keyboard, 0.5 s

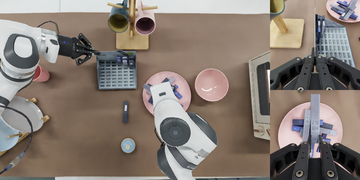R 116 741 62, 6 95 32, 44 -31 84, 18. L -160 723 243, 77 63 1, 2 0 -100, 3. Camera 854, 0 99 12, 100 0 0

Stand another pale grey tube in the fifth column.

R> a25 r9 s5 i6 q17 l9 x17 L> x3
